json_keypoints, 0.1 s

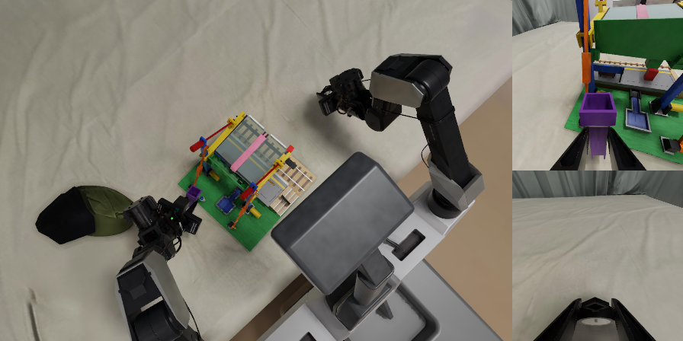R 405 -344 74, 68 -9 -73, -13 -99 0, 33. L 413 154 93, 26 -60 -76, -94 -35 -5, 19. Camera 207 104 1060, 15 -14 -98, -67 -74 0
{"right": {"points": [323.3, -332.9, 161.3, 408.6, -317.5, 74.1, 401.6, -370.5, 74.3]}, "left": {"points": [382.3, 226.4, 183.5, 395.2, 147.8, 91.7, 431.5, 161.2, 93.5]}}

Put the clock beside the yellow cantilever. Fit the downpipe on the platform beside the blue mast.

{"right": {"points": [315.0, -318.1, 175.4, 402.7, -316.6, 92.9, 400.7, -336.5, 92.9]}, "left": {"points": [374.6, 221.7, 187.5, 391.5, 145.9, 95.4, 410.6, 151.8, 96.3]}}
